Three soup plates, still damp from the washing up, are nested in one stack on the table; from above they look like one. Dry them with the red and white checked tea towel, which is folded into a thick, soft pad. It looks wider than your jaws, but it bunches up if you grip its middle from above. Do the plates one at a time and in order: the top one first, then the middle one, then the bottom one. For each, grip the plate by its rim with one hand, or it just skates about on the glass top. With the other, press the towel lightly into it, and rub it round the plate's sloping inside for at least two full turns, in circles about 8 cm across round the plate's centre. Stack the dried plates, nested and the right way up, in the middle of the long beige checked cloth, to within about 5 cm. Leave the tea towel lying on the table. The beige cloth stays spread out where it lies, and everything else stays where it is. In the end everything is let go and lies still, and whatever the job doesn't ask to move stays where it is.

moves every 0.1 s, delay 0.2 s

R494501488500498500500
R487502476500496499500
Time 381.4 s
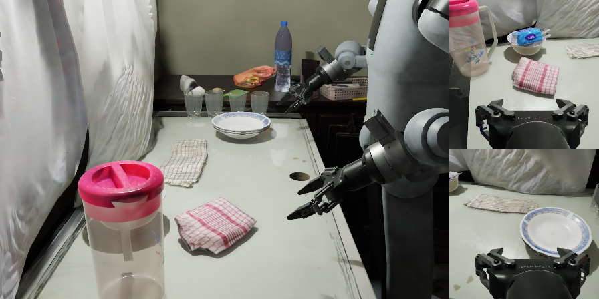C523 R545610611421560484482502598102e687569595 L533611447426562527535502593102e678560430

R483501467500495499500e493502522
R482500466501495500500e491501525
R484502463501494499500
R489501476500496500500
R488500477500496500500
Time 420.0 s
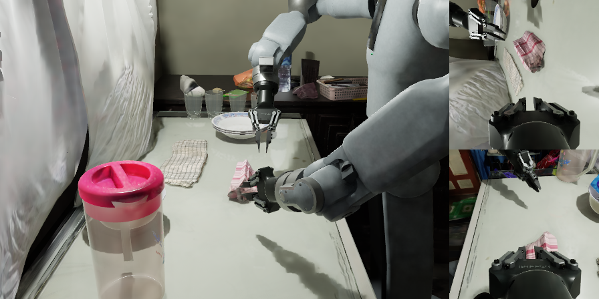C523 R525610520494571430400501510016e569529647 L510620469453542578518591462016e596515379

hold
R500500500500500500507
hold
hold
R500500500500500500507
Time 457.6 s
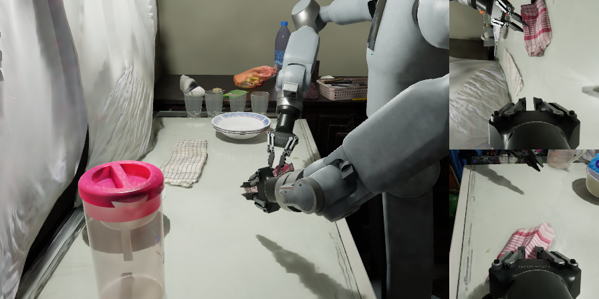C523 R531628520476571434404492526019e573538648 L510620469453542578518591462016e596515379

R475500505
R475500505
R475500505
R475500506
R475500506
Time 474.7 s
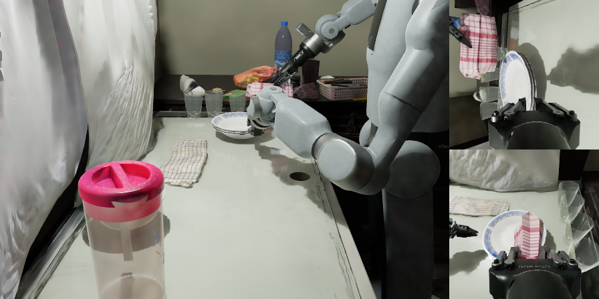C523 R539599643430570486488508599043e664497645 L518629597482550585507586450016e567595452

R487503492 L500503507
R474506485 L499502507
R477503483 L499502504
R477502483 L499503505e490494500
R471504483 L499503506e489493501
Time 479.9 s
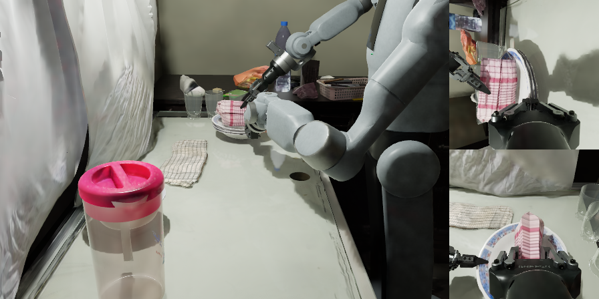C523 R511612632430570486488508599042e638514660 L517635605482550585507587450003e555588456

R502506506
R501506506
R501505505
R502506505
R502507506
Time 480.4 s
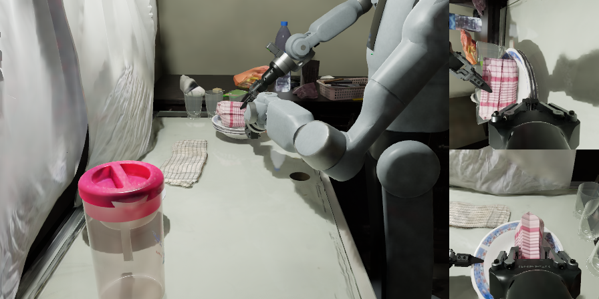C523 R511614634430570486488508599042e637514660 L517635605482550585507587450003e555588456

R502507506
R502506505
R502506505
R502507505
R502507506
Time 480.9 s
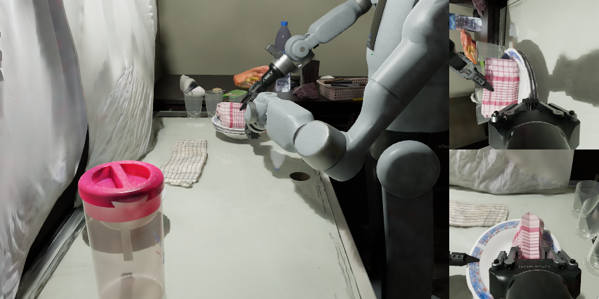C523 R511616636430570486488508599042e637514660 L517635605482550585507587450003e555588456

R502507505
R502507505
R502507505
R502507505
R502506504
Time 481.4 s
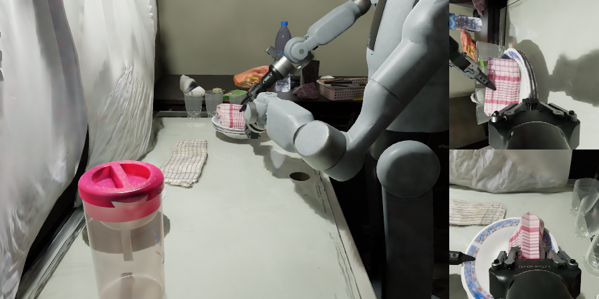C523 R511618638430570486488508599042e636515660 L517635605482550585507587450003e555588456

R502506504
R502507504
R502508505
R502507504
R502507504
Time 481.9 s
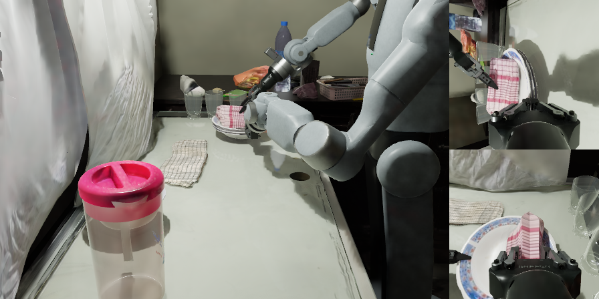C523 R510620639429569486488508599042e635515660 L517635605482550585507587450003e555588456

R502508504
R503509504
R500500500500500500490
R500500500
hold
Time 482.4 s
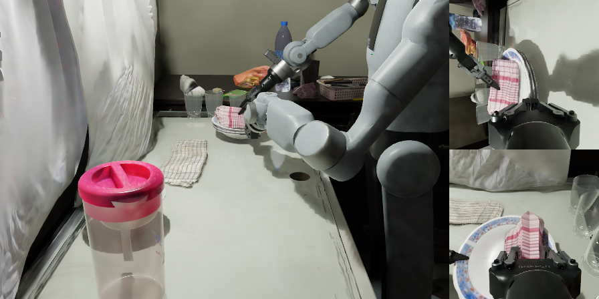C523 R509621639429569485488508599042e634516661 L517635605482550585507587450003e555588456

R501502502
R501502502
R501502502
R502502502
R502502502
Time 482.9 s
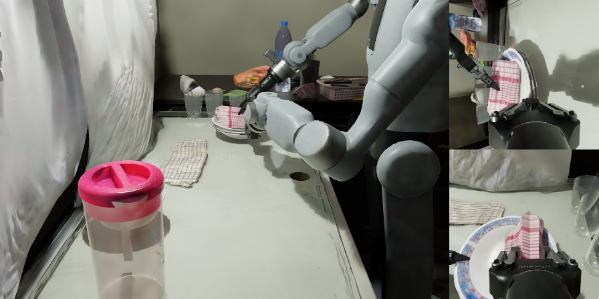C523 R509620639429569485487508599042e634516661 L517635605482550585507587450003e555588456

R501501502
R501501502
R501501502
hold
hold
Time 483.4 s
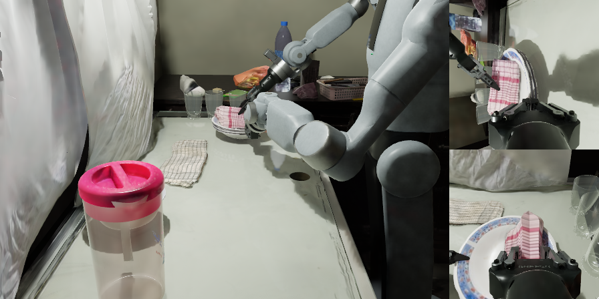C523 R509621639429569485488508599042e634516661 L517635605482550585507587450003e555588456

hold
hold
hold
hold
hold
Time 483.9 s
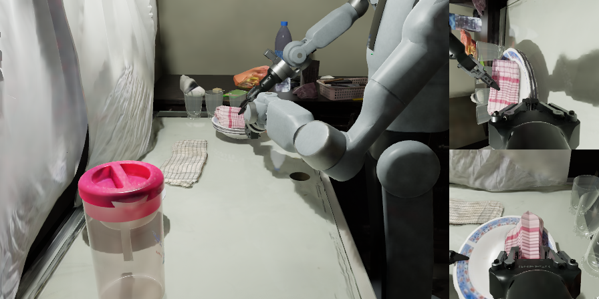C523 R509621639429569485488508599041e633516661 L517635605482550585507587450003e555588456

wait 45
R493502499499500505490
R485505499499501510490
R485507490498501507490
R488506485
R490504485498499500490
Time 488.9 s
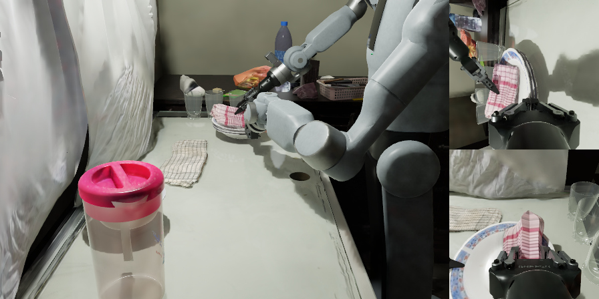C523 R505621639422562486489509599041e631518661 L517635605482550585507587450003e555588456

R494502488
R496501489
R497500487
R497500485498499500490
R497500486
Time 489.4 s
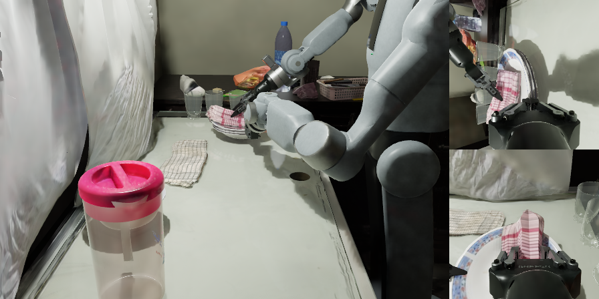C523 R503622636422561486489509599041e628520662 L517635605482550585507587450003e555588456

R497501487498499499490
R497500486
R497500485
R498500485
R498500487
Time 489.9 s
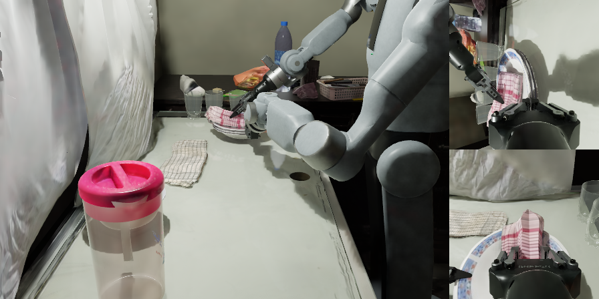C523 R502622633423562485490511599041e627520662 L517635605482550585507587450003e555588456

R499500489498498500490
R499500490
R499501492
R499501492
R499501492
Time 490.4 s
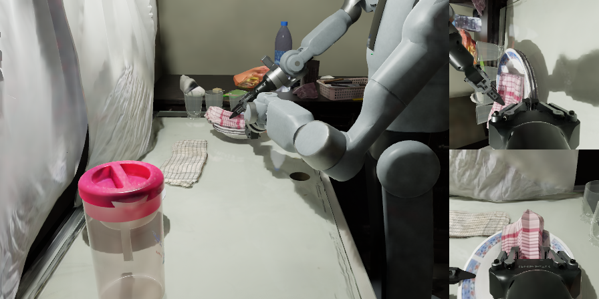C523 R502622632423562484489512599041e627520662 L517635605482550585507587450003e555588456

R499501493
R499500493
R499500492
R499501492
R499501493
R503501482498499497490
R506501472496498495490
R512501469496497494490
R514500476497498494490
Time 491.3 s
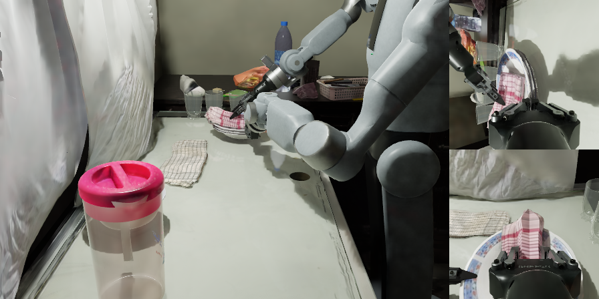C523 R503622628425564483490514598041e627520662 L516635605482550585507586450003e555588456

R513500481498499495490
R508500487499499497490
R509501489499498497490
R510501491499498497490
R511501491498499497490
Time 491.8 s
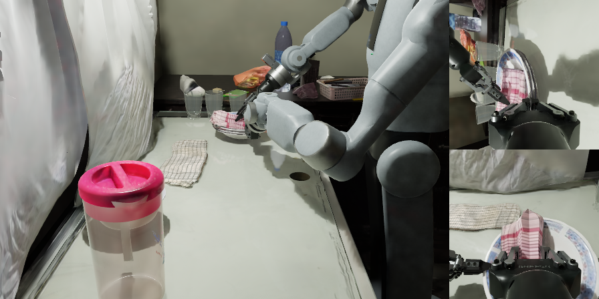C523 R508622623430569481490516598041e629519661 L517635605482550585507586450003e555588456

R510501492498499497490
R509501492499499497490
R508501492499499497490
R508502492499499497490
R508502493499499497490
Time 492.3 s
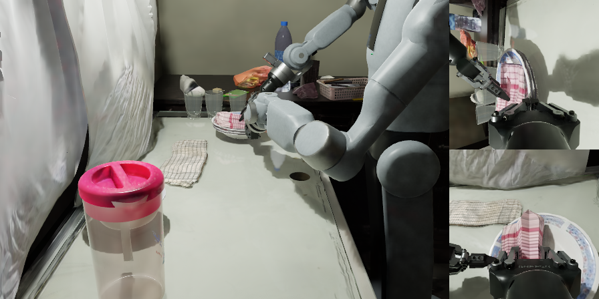C523 R511622622432571481491517598041e631518661 L517635605482550585506586450003e555588456

R507502493
R505502493
R504503494
R504503494
R504503494
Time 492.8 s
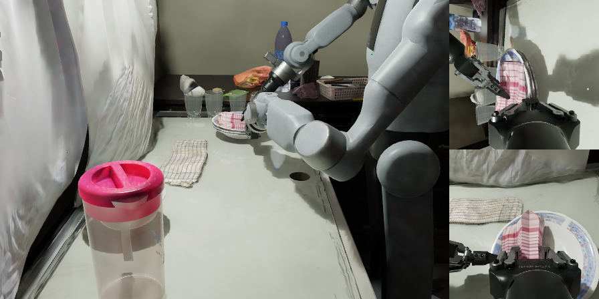C523 R512621622433572481491518598041e631518661 L517635605482550585506586450003e555588456

R504503494
R504503494
R504503494
R514501497500498497490
R525500501501498494490
R519501500500499495490
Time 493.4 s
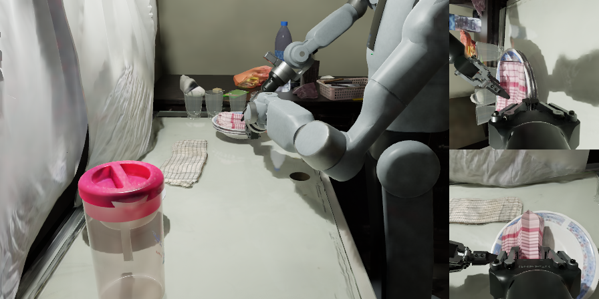C523 R513621622434573481491518598041e633517661 L517635605482550585506586450003e555588456

R514500503500499497490 L498500500
R515500507501499498490 L498500500
R514499509502499498490 L498500500
R509500504 L498500500
R504500504 L498500500
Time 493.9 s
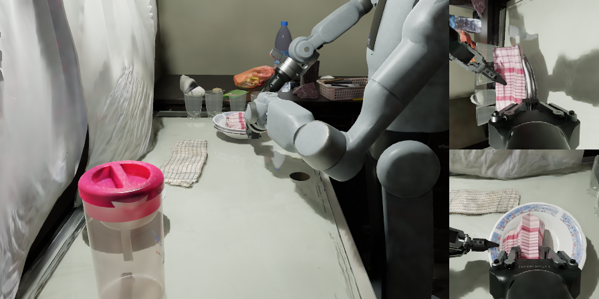C523 R521620627438577482491516598041e638513660 L517635605482550585506586450003e555588456

R503500505501500500490 L498500500
R502500507 L498500500
R501499505 L498500500
R501499504501499501490 L498500500
R501499505 L498500500
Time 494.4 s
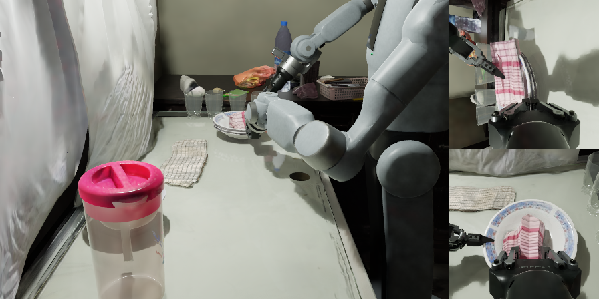C523 R522620630439577483491515598041e640512659 L517635605482550585506586450003e555588456

R501499504 L498500500
R500499504 L498500500
L498500500
L498500500
L498500500
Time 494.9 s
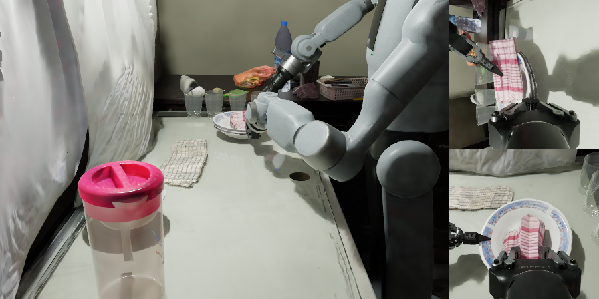C523 R523620632438577483490514599041e641512659 L517635605482550585506586450003e555588456

L498500500
L498500500
L498500500
L498500500
L498500500
R496500510502500503490 L498500500
R492500520503500505490 L498500500
R490503521502501505490 L498500500
R489505515502501505490 L498500500
R490506508501500504490 L498500500
R496506504 L498500500
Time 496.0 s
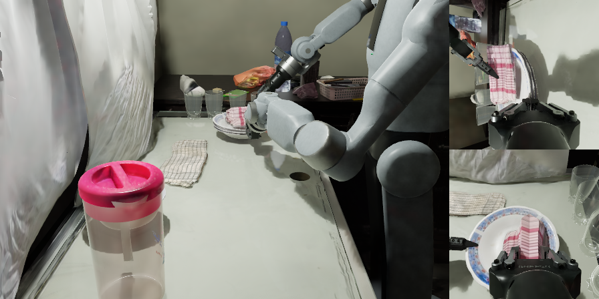C523 R518619640431571486490509599040e640512659 L517635605482550585506586450003e555588456

R496506501500499501490 L498500500
R494505500500499501490 L498500500
R495505499500500501490 L498500500
R496504499 L498500500
R496505499500500501490 L498500500
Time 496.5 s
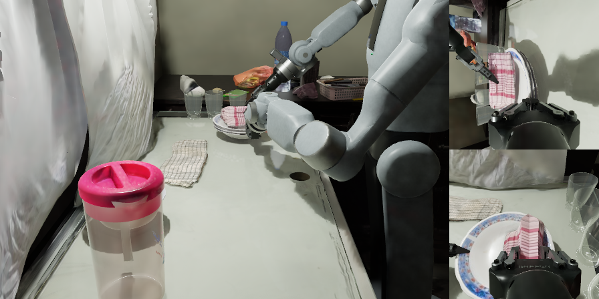C523 R514620641428568486489508599040e637514660 L517635605482550585506587450003e555588456

R495504500 L498500500
R496505500500500501490 L498500500
R496504500 L498500500
R499504500 L498500500
R500503500 L498500500
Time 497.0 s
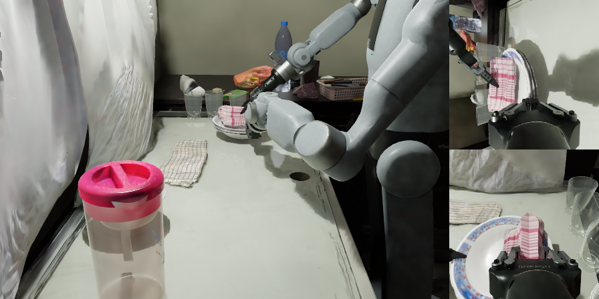C523 R511621641426566486488507599040e635515660 L517635605482550585506587450003e555588456

R500503499 L498500500
R500503499 L498500500
R501503500 L498500500
R501503500 L498500500
R501503500 L498500500
R501503500 L498500500
R488501493499500503490 L498500500
R476499486498500506490 L498500500
R477501476496500504490 L498500500
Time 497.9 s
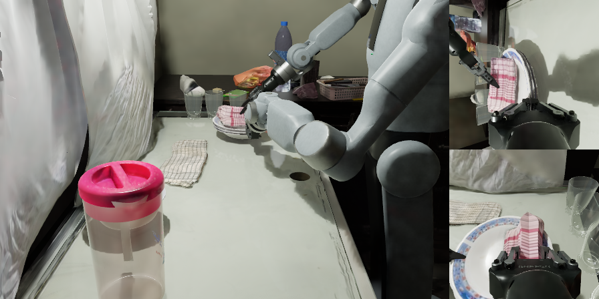C523 R508620640424564487489507599040e633516661 L517635605482550585506586450003e555588456

R481502471496499501490 L498500500
R490502466496499498490 L498500500
R497501462495499496490 L498500500
R510501462495498494490
R518502465496498492490
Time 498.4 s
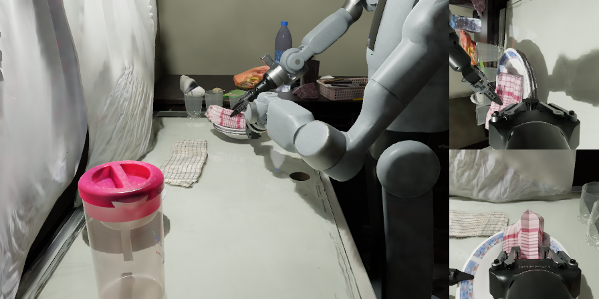C523 R503621628425564484490513599040e629519661 L517635605482550585506586450003e555588456

R527502475497498490490
R531500482498498490490
R534500494499499491490
R533500502500499491490
R528500514502499494490 L498500500
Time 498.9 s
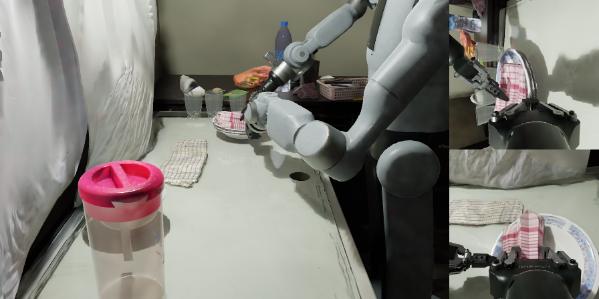C523 R514620622434573481490517598040e633516661 L517635605482550585506586450003e555588456

R522499520503499497490 L498500500
R512500527503500500490e508486497 L498500500
R503501530504500503490e502488498 L498500500
R492502529504500506490 L498500500
R484502526503500507490 L498500500
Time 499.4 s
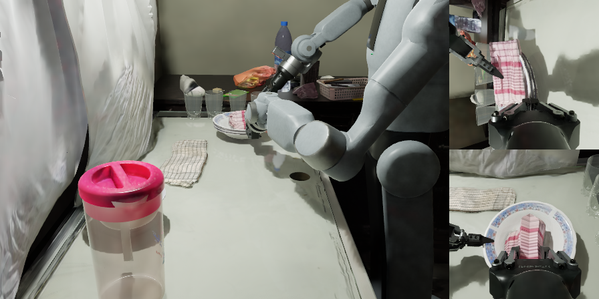C523 R522620633436575484489512599040e639512659 L517635605482550585506586450003e555588456

R477504517502500508490 L498500500
R472505509501500509490 L498500500
R470506496499500508490 L498500500
R469505488498500507490 L498500500
R475504477496500504490 L498500500
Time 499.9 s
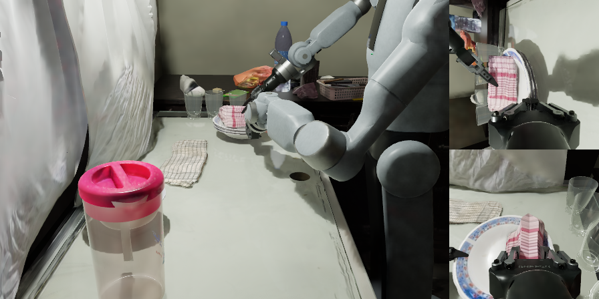C523 R510620641425565487488507599040e634514660 L517635605482550585506586450003e555588456

R481503472495500501490 L498500500
R490502467495499498490 L498500500
R498502462495498496490 L498500500
R510502462496498493490
R519503464496498491490
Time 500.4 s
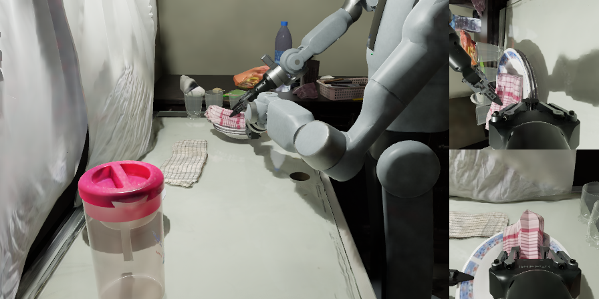C523 R502621630424563484490513599040e628519662 L517635605482550585506586450003e555588456

R527502474497498490490
R532501483498498490490
R535501494499499491490
R535501502500499491490
R529501513502499494490 L498500500
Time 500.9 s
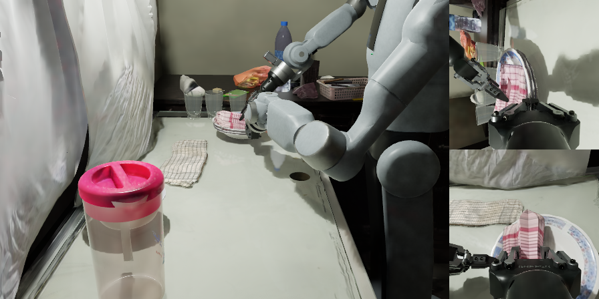C523 R513620622434573481490517598040e632516661 L517635605482550585506586450003e555588456

R523500520503499497490 L498500500
R513501526503500500490e506484497 L498500500
R504501530504500502490e501487498 L498500500
R492502528504500505490 L498500500
R484502527503501508490 L498500500
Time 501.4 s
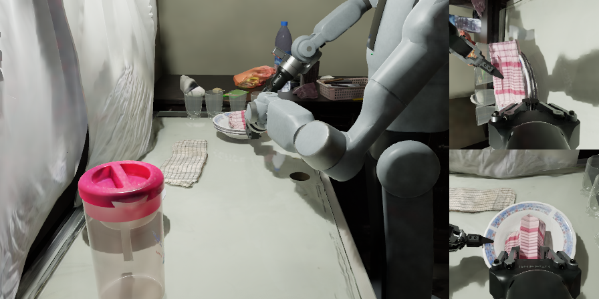C523 R522620632436575483489512599039e638510659 L517635605482550585506586450003e555588456

R477504517501500508490 L498500500
R473506509501500508490 L498500500
R470505497499500508490 L498500500
R470504488498500507490 L498500500
R475503479497500504490 L498500500
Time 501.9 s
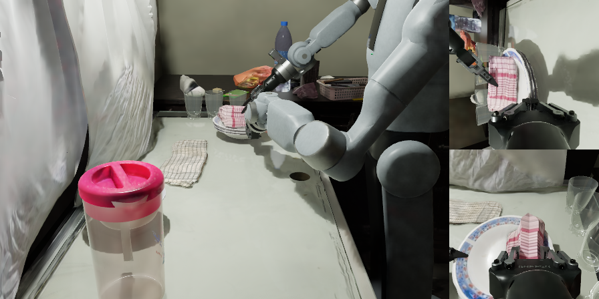C523 R509620641425565486489507599039e633514661 L517635605482550585506586450003e555588456

R481503472496499502490 L498500500
R489501479497499501490 L498500500
R497501478497499498490
R501502475496499497490
R501502471496498497490
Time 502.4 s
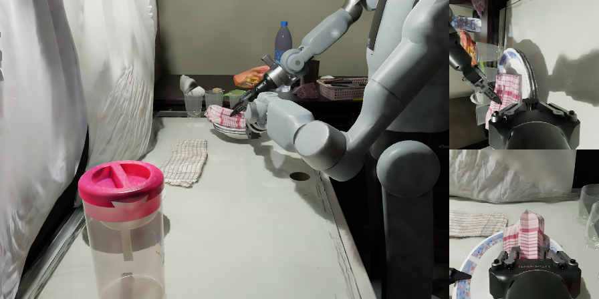C523 R502621634423562485489510599039e628520662 L517635605482550585506586450003e555588456

R502502479497499497490
R506502483498499497490
R509503484498499496490
R509503486498499496490
R508502488499499497490
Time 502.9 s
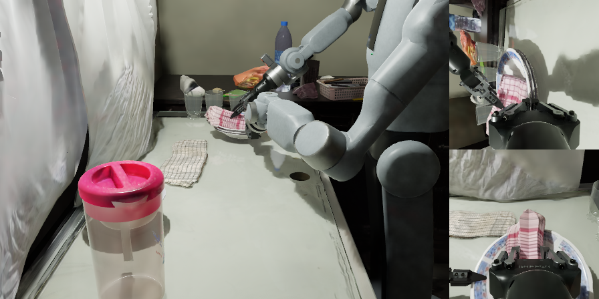C523 R503621626425564482489514598039e627520662 L517635605482550585506586450003e555588456

R507502489499499497490
R506502490498499498490
R506501491498499498490
R506502490499499497490
R505503490
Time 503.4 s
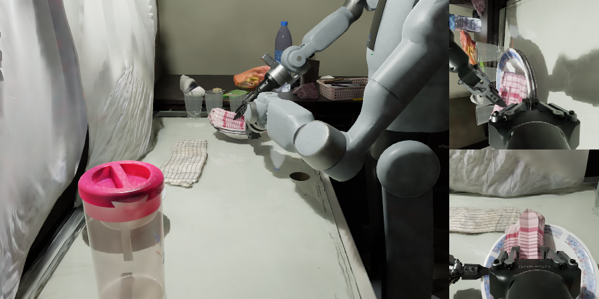C523 R505621624427566481489516598039e628519662 L517635605482550585506586450003e555588456

R504502492
R503502493
R503503493
R503503493
R500500500500500500490
R500500500
